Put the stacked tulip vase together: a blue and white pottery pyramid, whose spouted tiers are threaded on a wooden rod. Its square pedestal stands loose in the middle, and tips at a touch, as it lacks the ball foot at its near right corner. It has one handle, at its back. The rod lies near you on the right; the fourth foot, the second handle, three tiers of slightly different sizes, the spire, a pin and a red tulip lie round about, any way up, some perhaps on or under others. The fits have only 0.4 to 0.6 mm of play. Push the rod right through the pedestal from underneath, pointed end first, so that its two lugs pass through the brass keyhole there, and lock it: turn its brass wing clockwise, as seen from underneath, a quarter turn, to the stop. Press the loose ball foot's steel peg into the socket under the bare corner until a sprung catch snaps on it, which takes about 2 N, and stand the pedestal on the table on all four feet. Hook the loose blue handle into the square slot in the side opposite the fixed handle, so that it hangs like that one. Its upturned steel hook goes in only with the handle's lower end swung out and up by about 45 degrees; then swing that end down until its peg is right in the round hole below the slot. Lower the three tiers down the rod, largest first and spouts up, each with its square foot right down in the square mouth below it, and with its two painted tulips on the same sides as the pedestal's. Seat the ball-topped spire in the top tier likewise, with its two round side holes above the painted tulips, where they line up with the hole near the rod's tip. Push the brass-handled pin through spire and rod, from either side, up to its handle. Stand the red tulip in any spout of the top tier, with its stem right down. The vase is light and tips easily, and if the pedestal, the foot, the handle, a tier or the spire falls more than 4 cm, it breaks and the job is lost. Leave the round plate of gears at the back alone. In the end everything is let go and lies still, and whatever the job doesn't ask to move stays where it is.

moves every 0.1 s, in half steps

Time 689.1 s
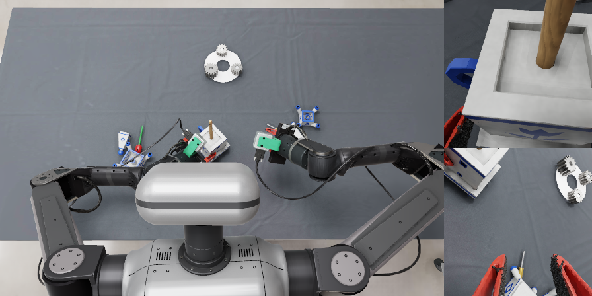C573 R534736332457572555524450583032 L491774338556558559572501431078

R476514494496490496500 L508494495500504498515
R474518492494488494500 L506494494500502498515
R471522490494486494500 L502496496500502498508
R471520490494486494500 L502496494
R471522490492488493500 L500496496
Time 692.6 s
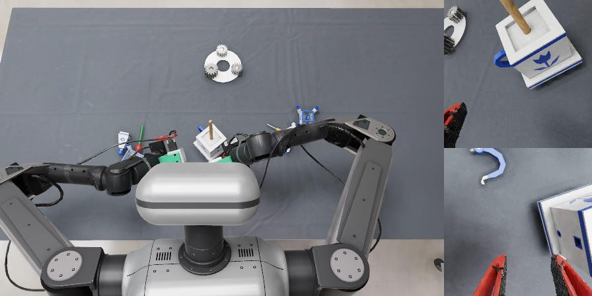C573 R507759319466593512461474588032 L472754328556565552528544415092

R481512491496494498500 L486486497509516513500
R479516491496490496500 L482488493515524519500
R475518490496488494500 L476486494517524521500
R473516488494490494500 L476488494517526521500
R475516488494490496500 L476490494517526521500
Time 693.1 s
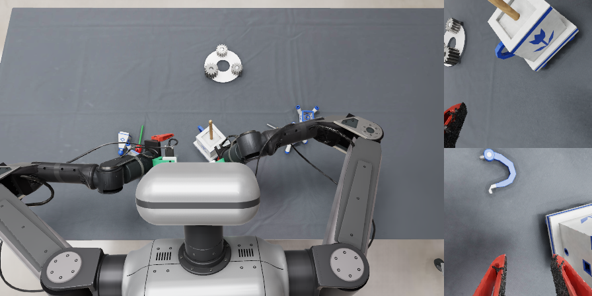C573 R503762318470595506453479586032 L466753327553569549500558419092

R475516488494488496500 L474492494517524521500
R477516488494490496500 L474494492517524521500
R475514488496490496500 L474496494517524521500
R477514488496490496500 L474498494515524523500
R477514488494492496500 L474498494515526523500
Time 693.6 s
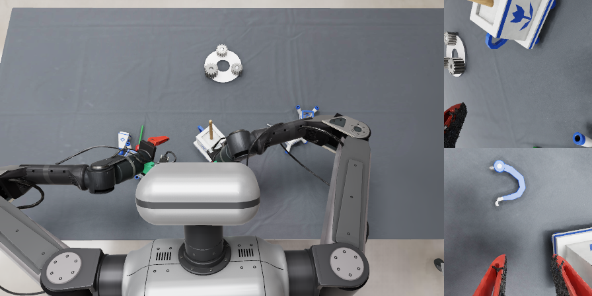C573 R499766316473596501445484582032 L459753325549573548469566432092

R477514490494492496500 L474498494517526521500
R477514490496490496500 L474498494517524521500
R477514488496490496500 L477502490515524521500
R479514489496492496500 L477504488515526521500
R479514491496492496500 L475504490515526521500
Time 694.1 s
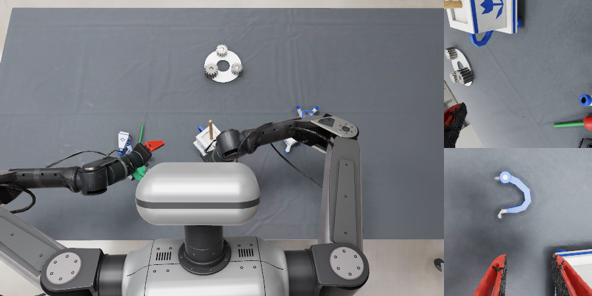C573 R496769314478597496439489578032 L452753325545575549441566453092

R479512489494492496500 L475502490515524521500
R479512489494492496500 L474504492517524521496
R481512491496492498500 L476504492517526523500
R481512491498494498500 L475508490515524523500
R483510491496494496500 L477508490515524521500
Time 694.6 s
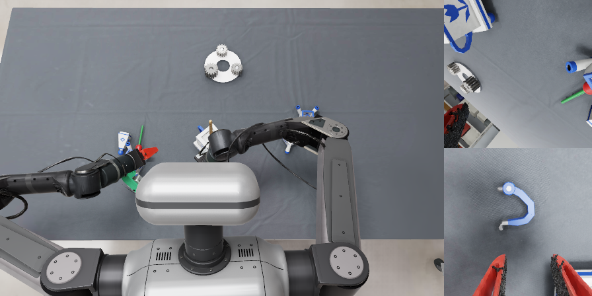C573 R493771313482598492434494575032 L445754324539577551419555479089

R483510491496492498500 L476512492515524521500
R482508493498494498500 L476514494515522521500
R486506493 L484510495509514513500
R486506493498496498500 L484512493509514511500
R486508493496496498500 L480514495513520517500
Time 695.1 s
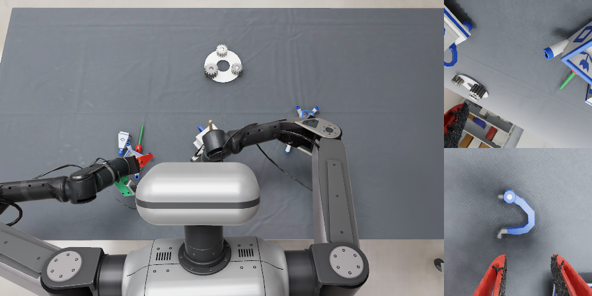C573 R491773312484598490431497572032 L440757323536577554409542500089

R488506493 L484514493507514512500
R488506493498496500500 L488514493509514513500
R488506495 L484518495513520517500
R490506495498496498500 L484518495509516513500
R490506493 L484520497507514512500
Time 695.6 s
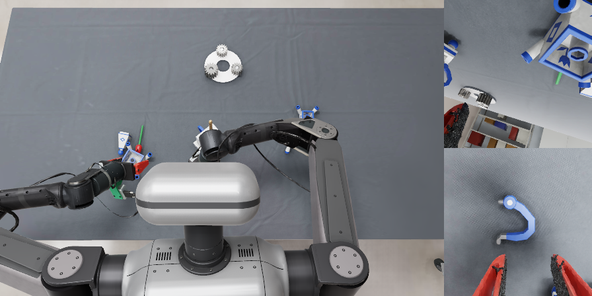C573 R490774311486598488429498570032 L436760322533576556406529517089

R488504493 L484522497509516515500
R488504495498498500500 L484522495509514513500
R492504497 L490516495505510508500
R492504497 L492514495504508506500
R492504495498498500500 L492514497506510506500
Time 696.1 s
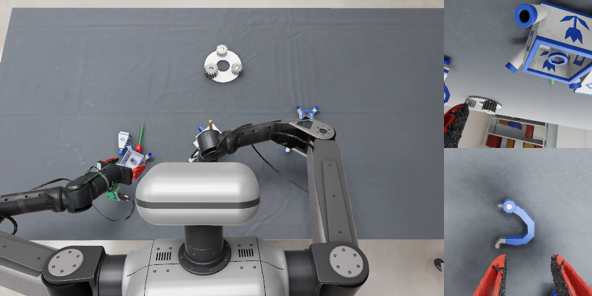C573 R489775311487598487428499570032 L433764322532575557406518529089

R492502495 L490518495505510508500
R492502495 L490516497505508508500
R494502498 L494514498506508506500
R494504498500498498500 L496512498504508504500
R494502498 L498510496
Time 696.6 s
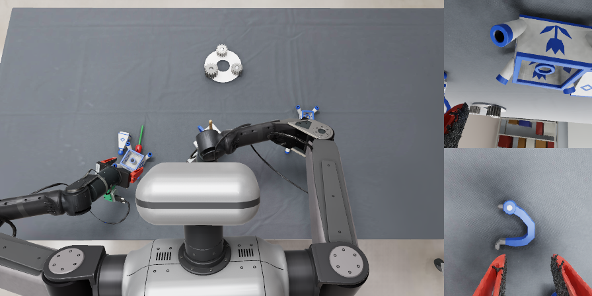C573 R488775311487598487427500569032 L431767321531575559407510536089

R492502495 L498508498502504502500
L498508498504506504500
L496510498504506504500
L496510498
L498510498502504502500
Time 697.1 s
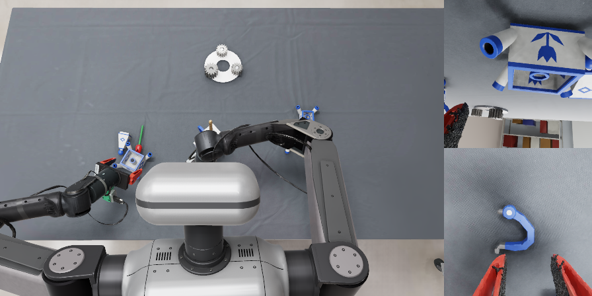C573 R488775310487598486427500569032 L429769321530574559408506539089

L498508500502506504500
L500508498
L500506498502504500500
L500506498
L498506498502502502500
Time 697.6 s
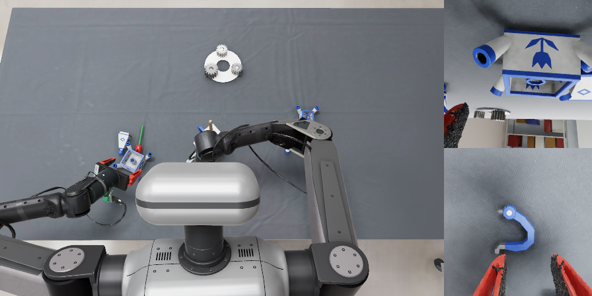C573 R488775310488598486427500569032 L429770321530574560409504541089

L500506498502504504500
L500506498
L500506500502504502500
L500508498
L502508498
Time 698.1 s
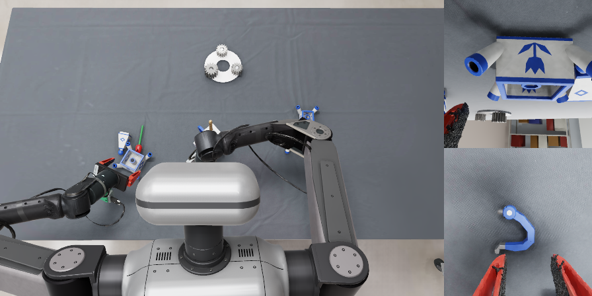C573 R488775310488598486427500569032 L428771321529574560410501543089

L502506498502504500500
L502506498
L502506498500504502500
hold
hold
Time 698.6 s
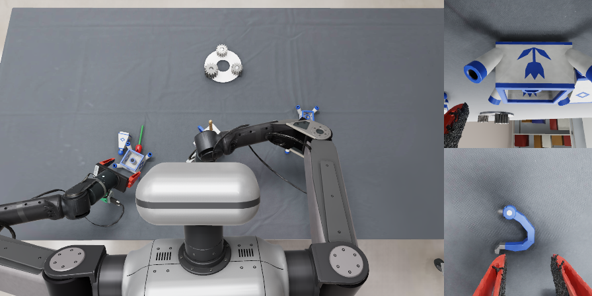C573 R488775310488598486427500569032 L428772321530574560411499545089

hold
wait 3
R496512500
R492524501
R492530499
R494522498
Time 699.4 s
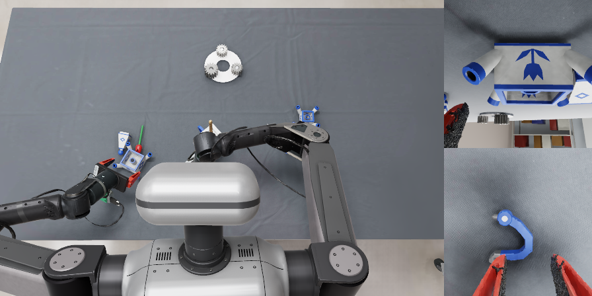C573 R487779310488598486427501568032 L427772321530574560411499545089

R496522496
R494524498
R496524496
R496522496
R496522496
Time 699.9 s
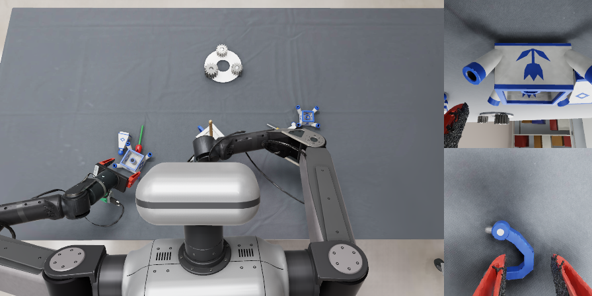C573 R486784310488598486427501568032 L427772321530574560411499545089

R498518496
R496514496
R496512498
R498508500500502500468
R498504500500502500468
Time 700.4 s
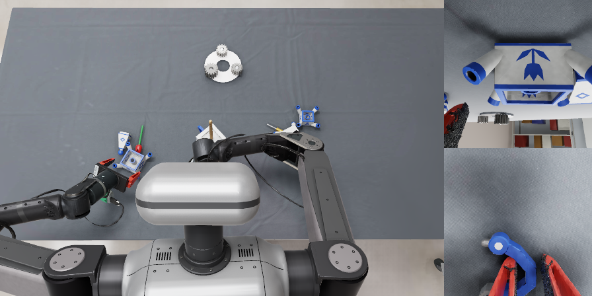C573 R485787309488598486427501569014 L427772321530574560411499545089

R500502502502500500482
R500500502502500500492
R500500502500500500492
R500500502500500500492
R500498502
R500494502
R502480502
R504468502
R502458504
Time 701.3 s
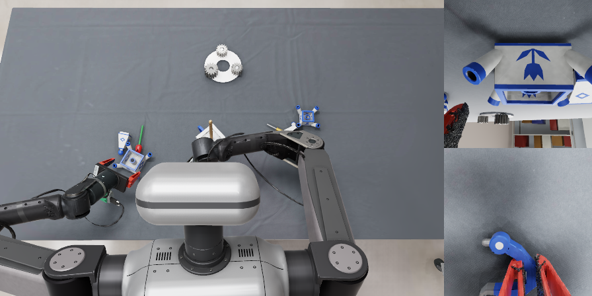C573 R485784309488598486428501569009 L427772321530574560411499545089

R502456504
R502470504
R504486504
R504494500
R504496498
R504496498
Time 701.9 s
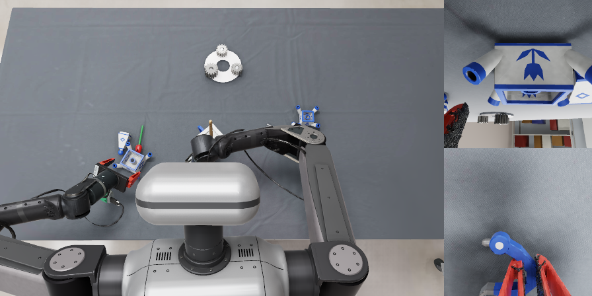C573 R485780309488598486428500569009 L427772321530574560411499545088

R504496500
R502496500
hold
hold
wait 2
R518482507500516500492
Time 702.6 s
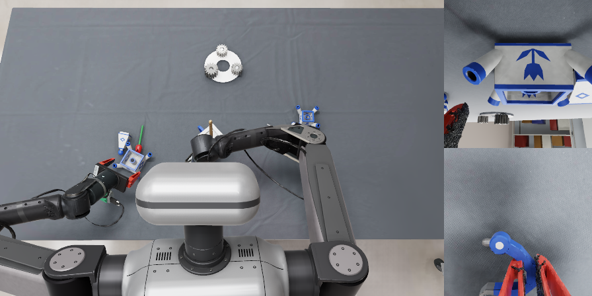C573 R485779309488598486429501570009 L427772321530574560411499545088

R535462512500532500492
R541466519502530500492
R535478520502524500492
R529486512500522500492
R520490507500514500492
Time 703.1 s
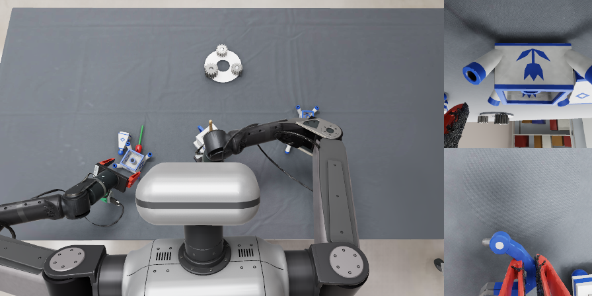C573 R493773311486598489447501585009 L427772321530574560411499545088

R521496509500516502492
R523498510500522502492
R529498514502524500492
R529502512502524500492
R527506510500524502492
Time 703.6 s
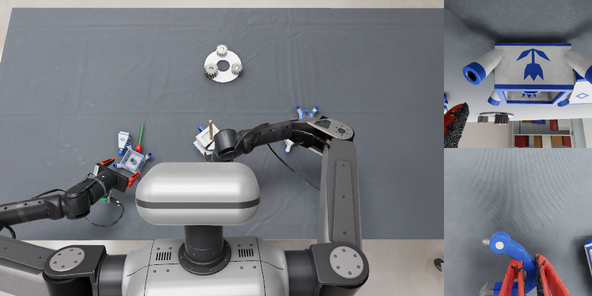C573 R499772313484598492464502593009 L427772321530574560411499545088

R528510508500524502492
R528516508500522500492
R526520506498520500492
R524522504498520502492
R518520503500514502492
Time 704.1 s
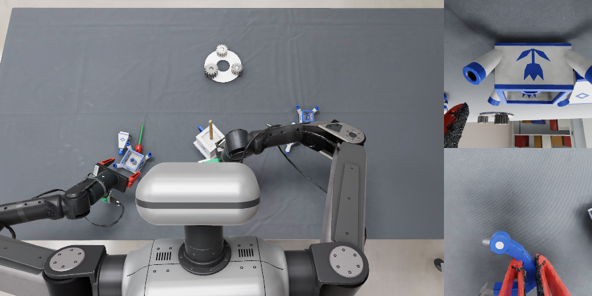C573 R505775315482598495482502598009 L427772321530574560411499545088

R516522501500510500492
R510522501500510500492
R508522501500508500492
R508522501498506500492
R508522501498508500492
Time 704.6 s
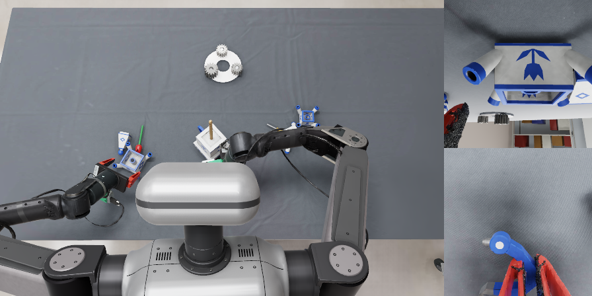C573 R507779315482598496488502599009 L427772321530574560411499545088

R508520503500508502492
R506516502
R506516502
R502516502
R502516502500504500492
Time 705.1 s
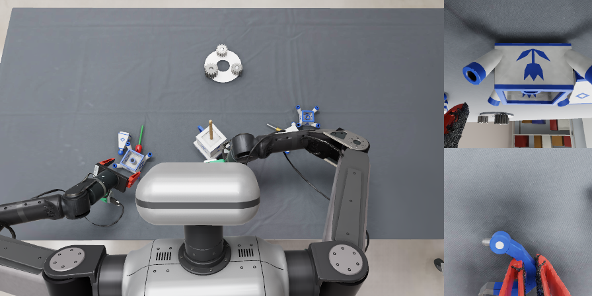C573 R508782315482598496490502600009 L427772321530574560411499545088

R500516500
R500514500
R502514500
R500512500
R500512500
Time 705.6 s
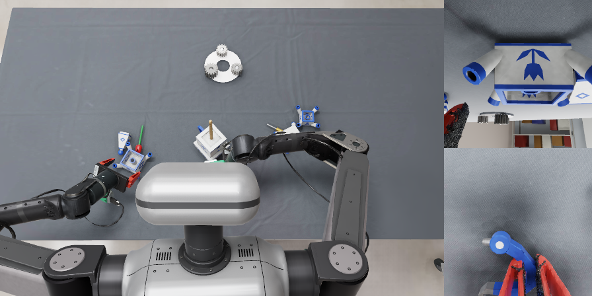C573 R509783315482598496492502600009 L427772321530574560411499545088

R500512502
R500512502
R500510500
R500510500
R500510500
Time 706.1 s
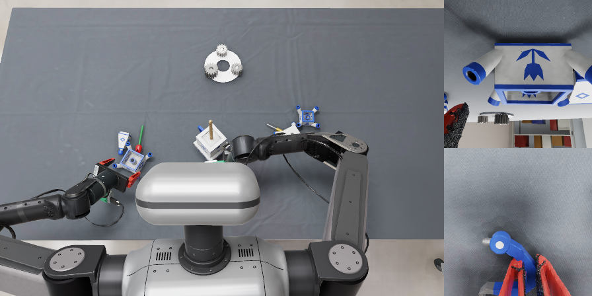C573 R509785315482598496492502600009 L427772321530574560411499545088

R498510500
R498510500
R498510500
R496510500
R496510500
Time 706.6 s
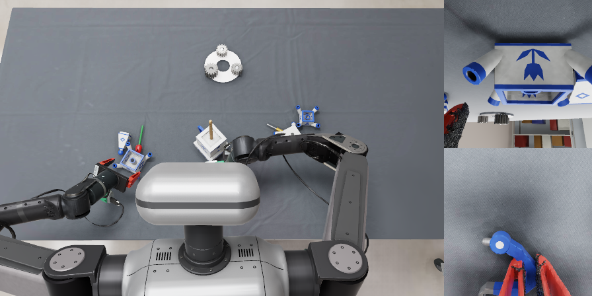C573 R509786315482598497492502600009 L427772321530574560411499545088

R494510500
R496508500
R496506500
R494504500
R496504500
R496504500
R496504500
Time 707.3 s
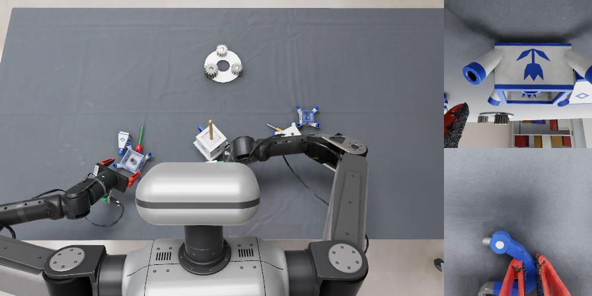C573 R509787315482598497492502600009 L427772321530574560411499545088

R496502500
hold
hold
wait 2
R500500500500500500514
R500500500500500500511
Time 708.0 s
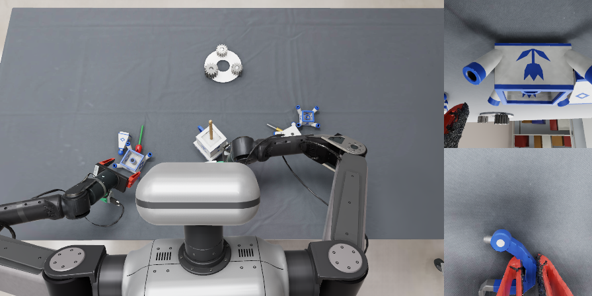C573 R508787315482598497492502600015 L427772321530574560411499545088

R500500500500500500507
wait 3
R500498500
hold
R506486500
R510474503
R512460505500498500500
R515450509500496502500
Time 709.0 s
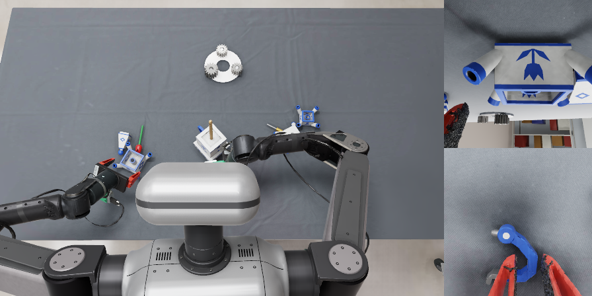C573 R509782315481598496490503599018 L427772321530574560411499545088

R515458513497490508505
R517468517497484512505
R519484517495480514505
R517494515493478516500
R515498513495488510500
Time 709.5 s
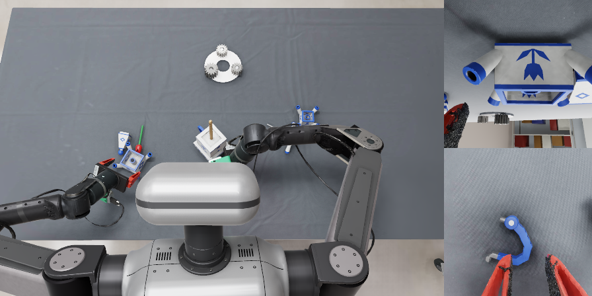C573 R509777316470595487471504596024 L427772321530574560411499545088

R515498513495490510500
R509498509493484512500
R513500513493486512500
R511498511495486512500
R511498511495486510500
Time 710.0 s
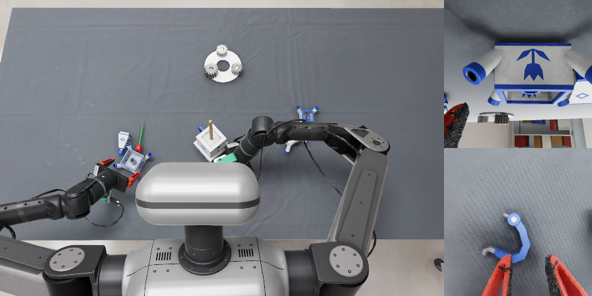C573 R510778317463590477455504589024 L427772321530574560411499545088

R511498511493486510500
R509498511495492508500
R507500508493486512505
R504500504491474517505
R506502506491478515500
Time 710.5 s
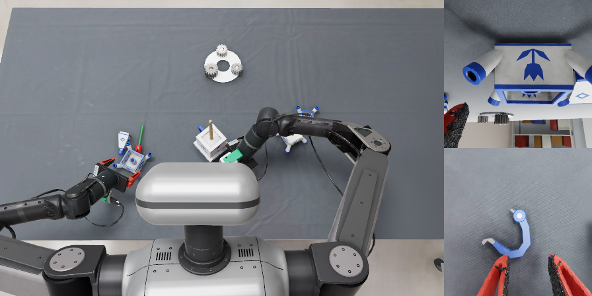C573 R511778318458583464438502578028 L427772321530574560411499545088

R506500504493484514500
R502498502493484512500
R502500502493490508500
R500500500496496502500
hold
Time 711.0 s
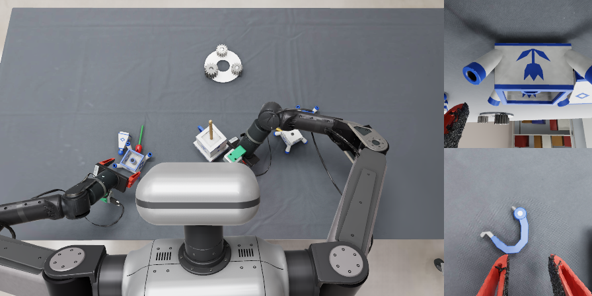C573 R511778320455579458431499572029 L427772321530574560411499545088

R500500496
hold
R502500496
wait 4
R494508494502504500500
R489518487504506500500
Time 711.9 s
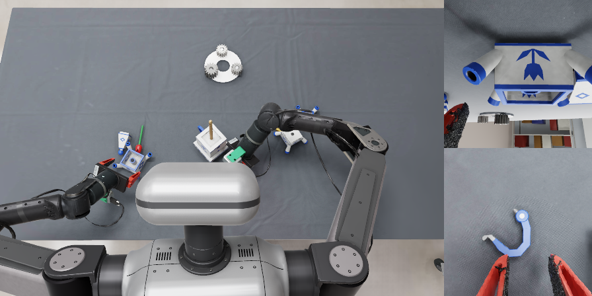C573 R511778318455579458432500573029 L427772321530574560411499545088

R487522483504506502500
R487522483
R485522485502504500500
R485520487
R483518487
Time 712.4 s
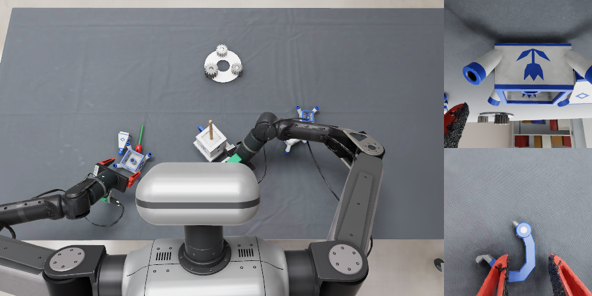C573 R508784315454580461434499576029 L427772321530574560411499545088

R485518491
R488514495
R490512497
R492512499
R494508500502502500471
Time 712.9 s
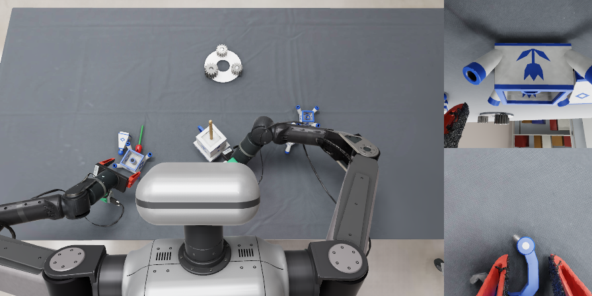C573 R506787313454579460434499575022 L427772321530574560411499545088

R496504500502502502471
R496502502502500502485
R500502502502500500494
R500500502502500500494
R500500502502500500494
R502498504
R504494504
R504482504
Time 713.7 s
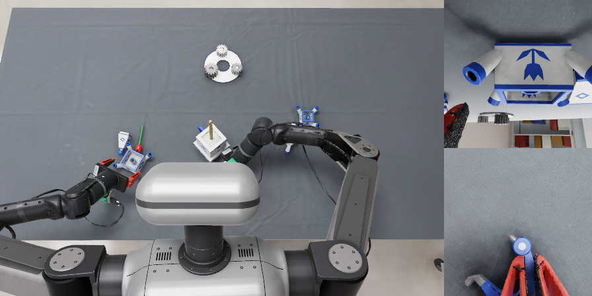C573 R505787313453579461434499575007 L427772321530574560411499545088

R504470502
R504460504
R506456506
R504470506
R506486506
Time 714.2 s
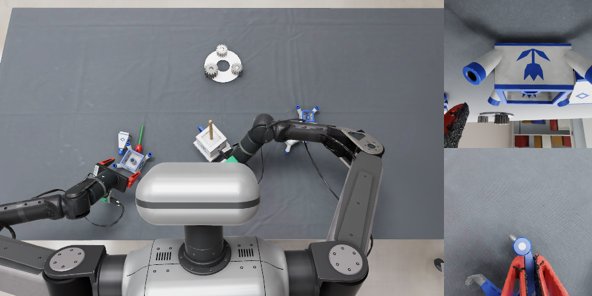C573 R505780313453580462434497575007 L427772321530574560411499545088

R506494502
R506494502
R504494502
R504494502
R504496502
hold
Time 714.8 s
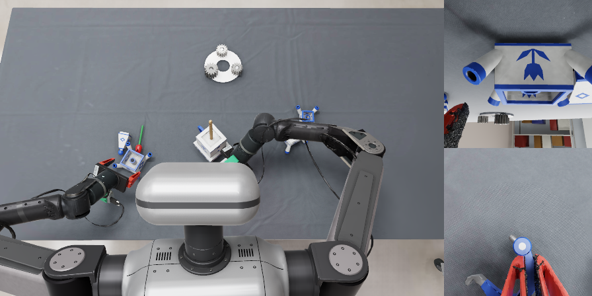C573 R506780314453580462434497575007 L427772321530574560411499545088

hold
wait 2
R510494501493510492494
R520488501485522485494
R518488505489516489494
R522490507489518487494
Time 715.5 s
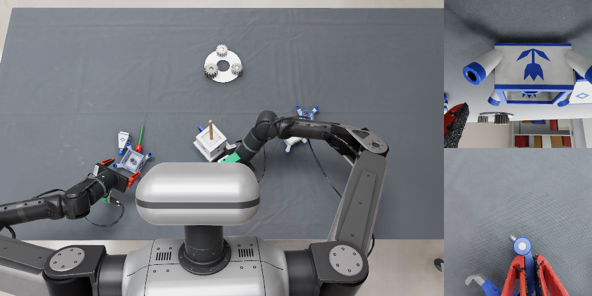C573 R509778314455580460444510582007 L427772321530574560411499545088

R524490508483526483494
R517494509491516489494
R515494509489518489494
R518490505483526483494
R522490507481528481494
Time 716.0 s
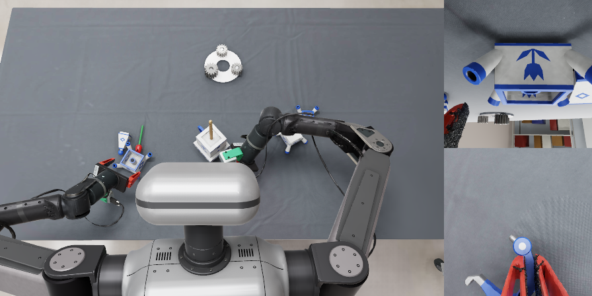C573 R513775314457580458461526588007 L427772321530574560411499545088

R521490509481528481494
R517492509481528481494
R515492509481528481494
R513492509481528481494
R513494509483528481494
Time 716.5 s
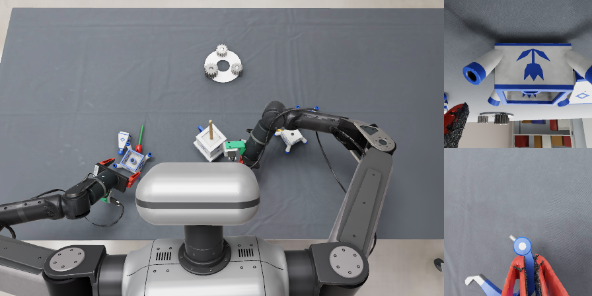C573 R517773314461579453494549587007 L427772321530574560411499545088

R510494507483528483494
R506494504481528483494
R508494507481528481494
R508496507481528481494
R504496506481528483494
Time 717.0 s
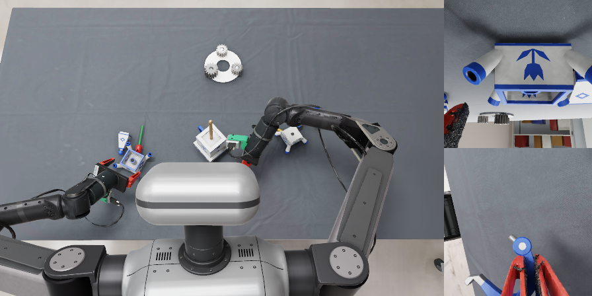C573 R519771315461577450525561575007 L427772321530574560411499545088

R504496506481528483494
R504496506479526481494
R504496506479526481494
R500498506481528481494
R498496504481528483494
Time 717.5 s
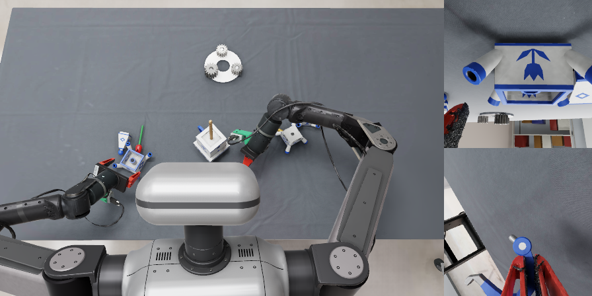C573 R521770316461574446553566552007 L427772321530574560411499545088

R502498504481526483494
R506500502481528481494
R504500502479528481494
R504500502479528483494
R504502504479528481494
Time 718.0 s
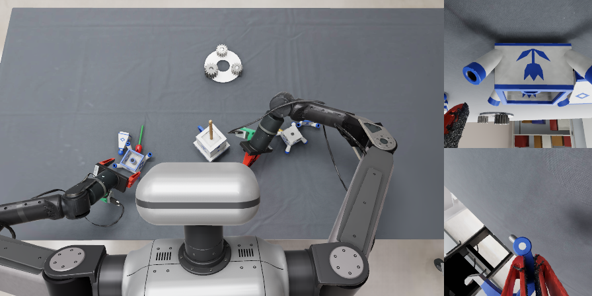C573 R522768316459571443574562524007 L427772321530574560411499545088

R504500502479528481494
R502500504481528483494
R502502502481528483494
R502504504479530481494
R500504504479530481494
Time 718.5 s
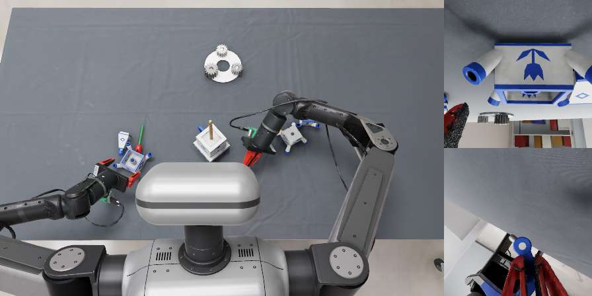C573 R522767317457568441587549493007 L427772321530574560411499545088

R498506504481530483494
R496506502481528483494
R496506502479528483494
R494506504479530483494
R490508503479530483494
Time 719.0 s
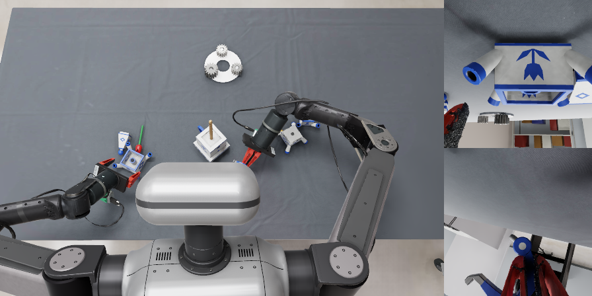C573 R520767318452565441588530463007 L427772321530574560411499545088

R486508501479528483494
R484510501479528483494
R482510499479528483494
R480510501481526483494
R478510501481524485494
